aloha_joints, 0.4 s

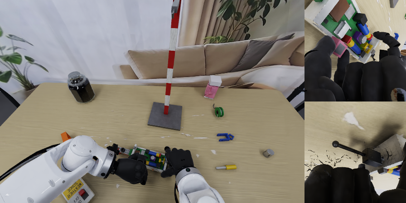R joints -109 -76 63 -108 -90 17 23, 357 -83 26, 13 48 -87, -96 27 1, 71, tips -15 -97 213, 1 -190 207, -4 -128 129, 4 -129 100, 23 -132 101. L joints 71 -51 -41 -92 150 -26 55, 341 44 41, 37 -10 -92, -24 -97 1, 19, tips -10 146 192, -1 164 183, -21 139 96, -6 135 87, 10 128 81. Camera 161 -12 621, 68 1 -74, 0 -100 -1
[1.241, -0.888, -0.714, -1.605, 2.625, -0.459, 0.957, 0.20, -0.010, 0.146, 0.192, -0.001, 0.164, 0.183, -0.021, 0.139, 0.096, -0.006, 0.135, 0.087, 0.010, 0.128, 0.081, -1.899, -1.331, 1.104, -1.887, -1.572, 0.305, 0.395, 0.73, -0.015, -0.097, 0.213, 0.001, -0.190, 0.207, -0.004, -0.128, 0.129, 0.004, -0.129, 0.100, 0.023, -0.132, 0.101]

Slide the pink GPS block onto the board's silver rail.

[1.243, -0.889, -0.716, -1.600, 2.624, -0.454, 0.949, 0.00, -0.011, 0.146, 0.193, -0.001, 0.165, 0.183, -0.021, 0.139, 0.096, -0.006, 0.135, 0.087, 0.010, 0.128, 0.081, -1.899, -1.332, 1.104, -1.887, -1.572, 0.304, 0.395, 0.27, -0.015, -0.097, 0.213, 0.001, -0.190, 0.207, -0.004, -0.128, 0.129, 0.004, -0.129, 0.100, 0.023, -0.132, 0.101]
